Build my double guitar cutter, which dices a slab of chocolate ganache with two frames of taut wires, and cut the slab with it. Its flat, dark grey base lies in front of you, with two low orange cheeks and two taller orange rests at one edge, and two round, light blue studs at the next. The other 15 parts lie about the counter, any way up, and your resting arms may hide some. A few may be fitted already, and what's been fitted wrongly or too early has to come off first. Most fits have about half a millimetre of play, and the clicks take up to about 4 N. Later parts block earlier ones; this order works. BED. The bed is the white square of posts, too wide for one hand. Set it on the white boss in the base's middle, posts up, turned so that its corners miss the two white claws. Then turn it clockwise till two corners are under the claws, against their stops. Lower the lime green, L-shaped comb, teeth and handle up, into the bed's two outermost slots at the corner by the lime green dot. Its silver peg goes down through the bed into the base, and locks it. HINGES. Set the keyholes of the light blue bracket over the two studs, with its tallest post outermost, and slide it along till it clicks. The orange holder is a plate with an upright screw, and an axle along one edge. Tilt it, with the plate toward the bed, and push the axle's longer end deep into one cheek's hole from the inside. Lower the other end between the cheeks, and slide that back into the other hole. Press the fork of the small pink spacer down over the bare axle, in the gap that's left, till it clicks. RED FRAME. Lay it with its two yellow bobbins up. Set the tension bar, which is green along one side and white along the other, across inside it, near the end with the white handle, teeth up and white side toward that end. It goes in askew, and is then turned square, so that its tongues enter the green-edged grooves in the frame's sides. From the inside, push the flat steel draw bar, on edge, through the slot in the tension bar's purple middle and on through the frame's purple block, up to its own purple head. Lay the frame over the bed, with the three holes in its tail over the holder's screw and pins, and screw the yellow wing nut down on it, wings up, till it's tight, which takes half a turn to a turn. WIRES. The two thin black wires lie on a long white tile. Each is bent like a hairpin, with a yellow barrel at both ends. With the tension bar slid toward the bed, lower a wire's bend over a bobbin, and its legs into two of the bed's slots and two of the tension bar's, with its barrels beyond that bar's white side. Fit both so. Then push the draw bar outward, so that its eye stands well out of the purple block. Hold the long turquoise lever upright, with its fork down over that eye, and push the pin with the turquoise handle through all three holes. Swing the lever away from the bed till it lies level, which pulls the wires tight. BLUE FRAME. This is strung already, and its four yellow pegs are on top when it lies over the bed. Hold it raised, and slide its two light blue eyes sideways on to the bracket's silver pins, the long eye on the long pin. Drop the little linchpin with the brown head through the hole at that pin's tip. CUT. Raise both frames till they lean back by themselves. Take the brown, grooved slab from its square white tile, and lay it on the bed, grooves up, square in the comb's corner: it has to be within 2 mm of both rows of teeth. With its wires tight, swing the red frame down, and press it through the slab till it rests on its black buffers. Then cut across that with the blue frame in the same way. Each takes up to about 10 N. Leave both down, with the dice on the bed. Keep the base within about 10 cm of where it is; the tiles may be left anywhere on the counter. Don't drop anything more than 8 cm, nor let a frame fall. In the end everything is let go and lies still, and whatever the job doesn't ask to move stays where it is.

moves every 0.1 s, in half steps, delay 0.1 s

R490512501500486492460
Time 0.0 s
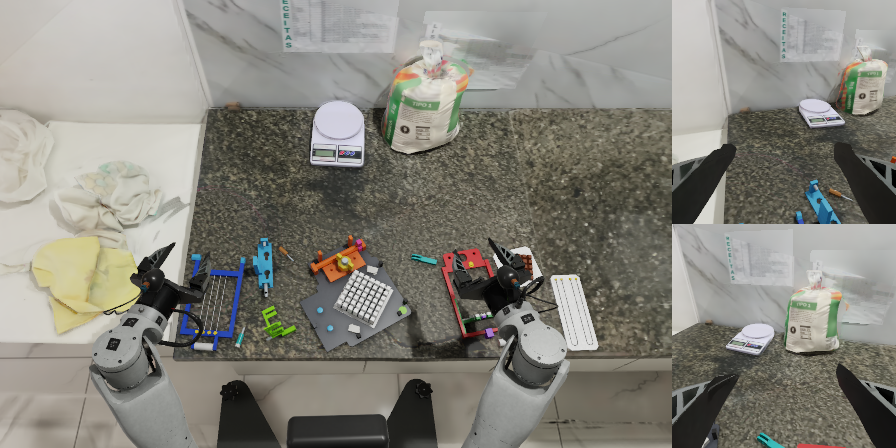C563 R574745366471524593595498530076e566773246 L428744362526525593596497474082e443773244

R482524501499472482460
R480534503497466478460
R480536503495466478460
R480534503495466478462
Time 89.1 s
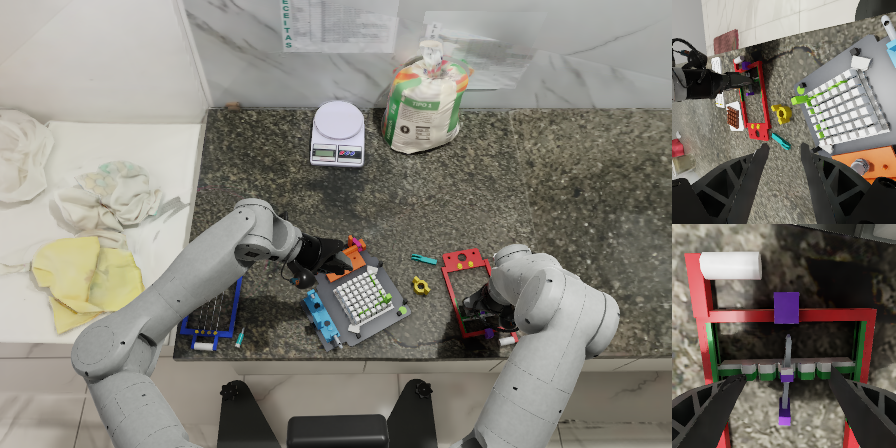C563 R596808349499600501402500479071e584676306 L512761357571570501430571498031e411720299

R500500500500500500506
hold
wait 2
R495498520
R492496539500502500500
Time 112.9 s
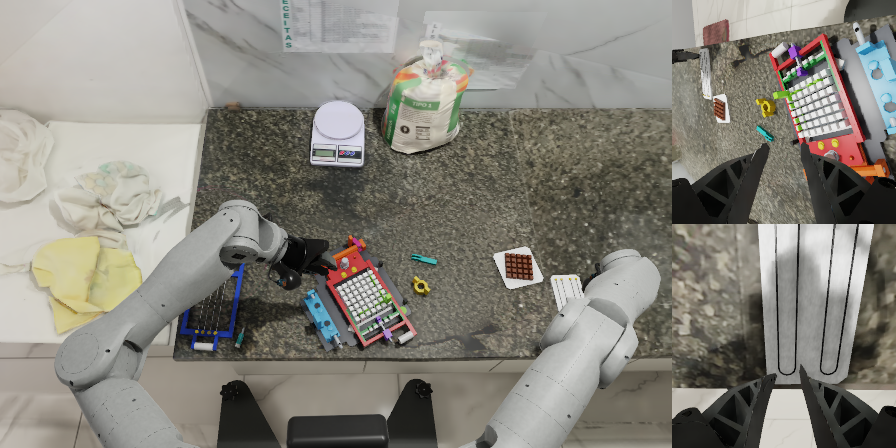C563 R650806334501599484600500505025e600697300 L500761356566575505426566491031e404718295

R502522496 L432500500501488510500
R502518498 L432500500501488510500
R500514500 L428500500499486512500
R500510500 L434498500499486510500
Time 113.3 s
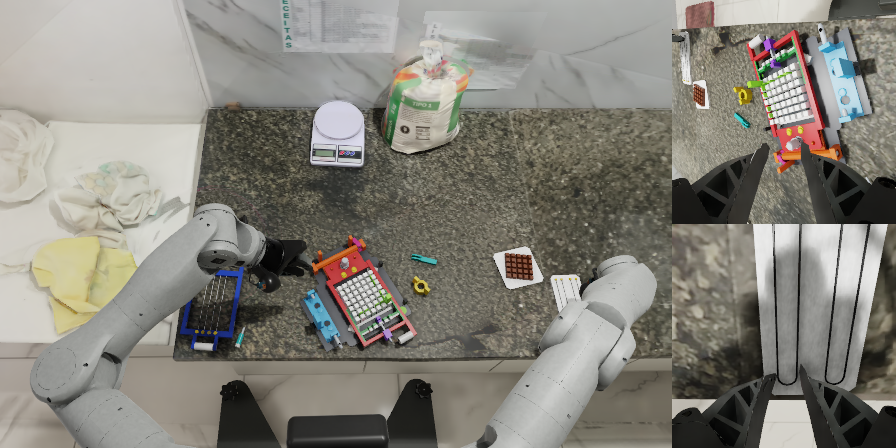C563 R650809333501599484600500504025e600699300 L486761356559580510422560484031e398715289

R502506500500500500487 L434498500499488510500e478500471
R500506500500500500487 L428500500499486512500e478500469
R500500500500500500491 L500500500500500500500
R500500500 L500500500500500500500
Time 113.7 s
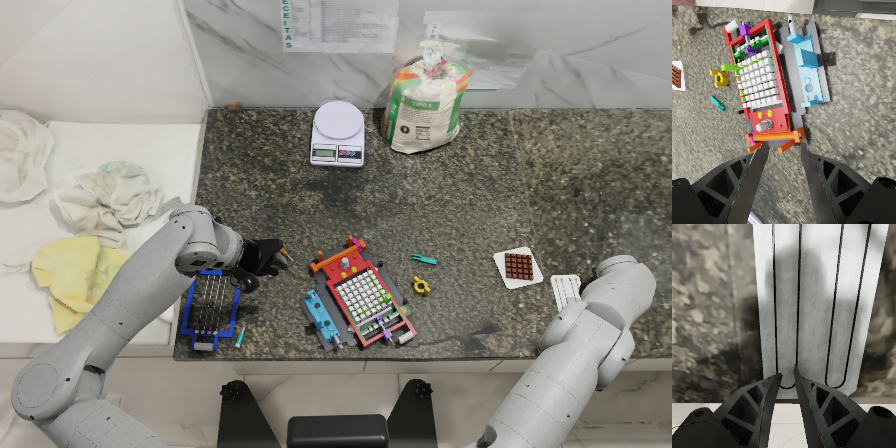C563 R650809334501599485600500504016e600699300 L476761357554583514420556478031e395714284

hold
L486500501
R500500500500500500507
hold
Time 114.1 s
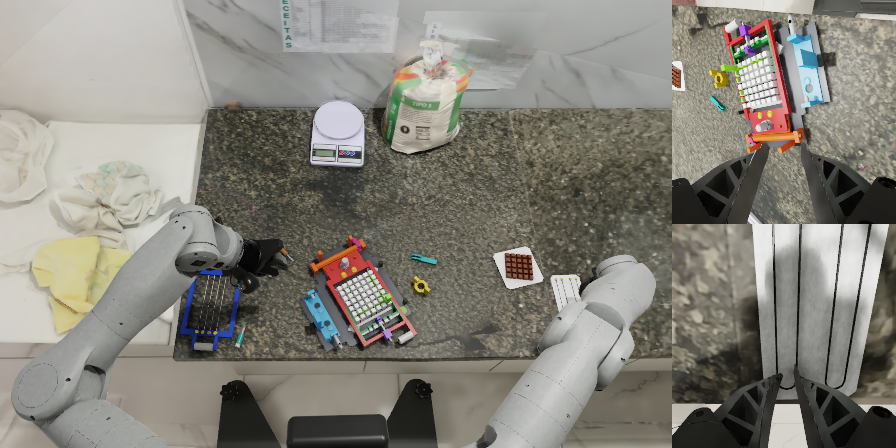C563 R650809334501599485600500504016e600699300 L476761356554583514420555478031e395714284

R500484500
R500470500
R502462500
R500462500
R500476500
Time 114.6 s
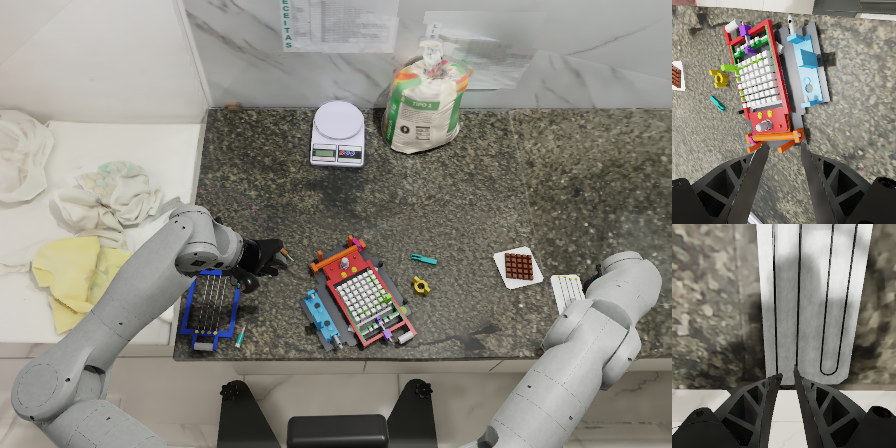C563 R650803334500599485600500504016e600695300 L476761356554583514420555478031e395714284

R500492500
hold
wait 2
R500470498
R500440500
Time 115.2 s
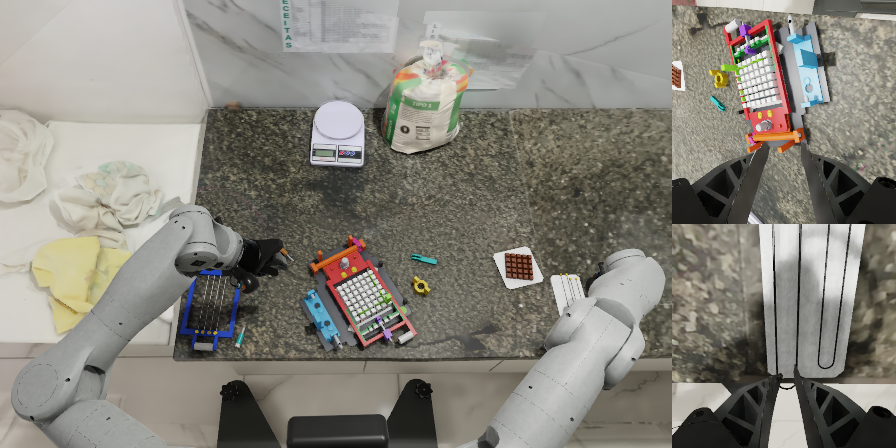C563 R650798333500599484600500504016e599689299 L476761356554583514420555478031e395714284

R485430509502488500500
R469438512502476498500
R455462515500468498500
R449484515500462500500
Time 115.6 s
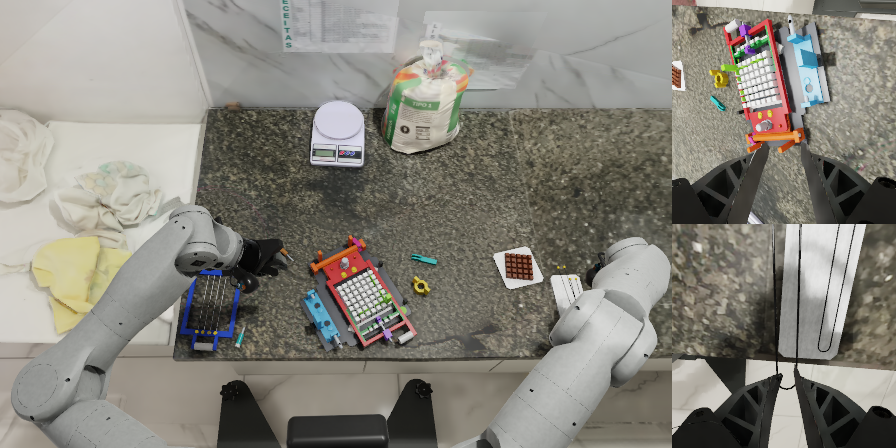C563 R645788335504599485598499519016e596679299 L476761356554583514420555478031e395714284

R445496513500460500500
R445498515500462500500
R443500515500462500500
R443500515500460498500
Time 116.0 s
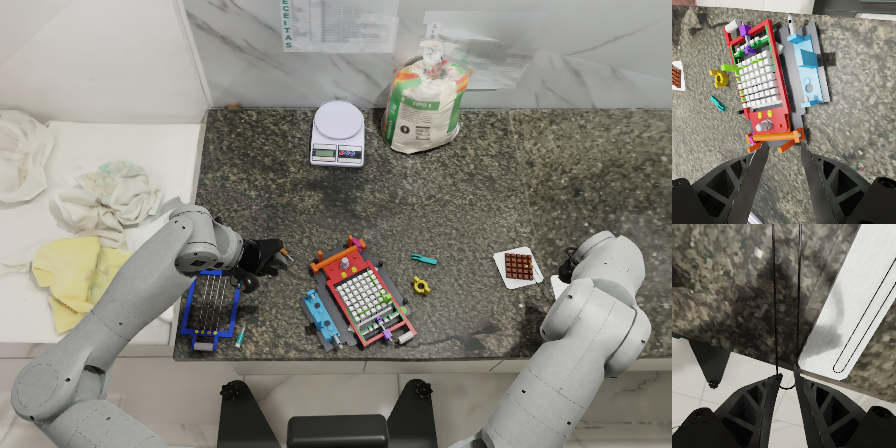C563 R635788338509599486589499546016e590672300 L476761356554583514420555478031e395714284

R443500515500460500500
R441500518500460500500
R443500515500462500500
R441500518500462500500
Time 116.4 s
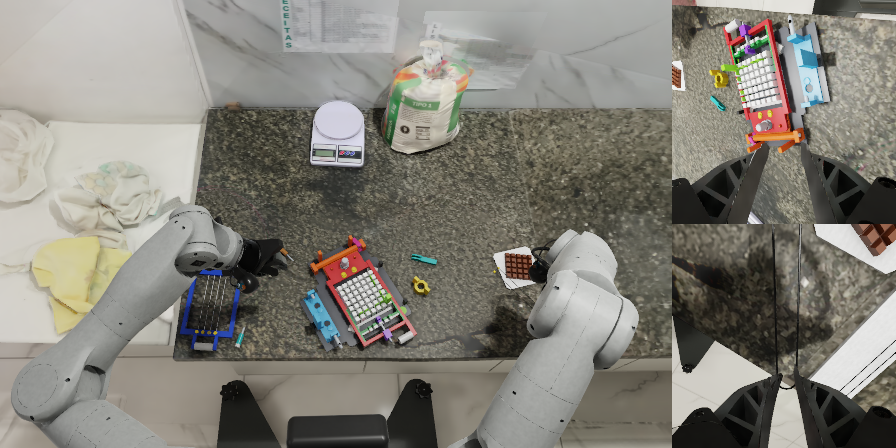C563 R624788341513599489572498569016e583667301 L476761356554583514420555478031e395714284

R443500515500460500500
R443500515500460500500
R443500515500460500500
R443500517502460500500
